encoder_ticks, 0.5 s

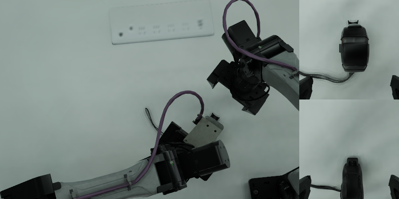R joints 21 96 66 -64 -11 64, 245 -201 95, -12 15 -98, -69 -72 -2, 90. L joints -79 108 80 -38 -17 -33, 133 -93 116, 35 -33 -87, -67 -74 1, 90. Camera 48 24 1053, 21 -2 -98, -10 -100 0
2290,3139,2802,1322,1926,2781,90,1150,3274,2954,1617,1858,1673,90

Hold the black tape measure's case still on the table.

2292,3144,2801,1302,1922,2783,90,1147,3280,2955,1623,1857,1681,90
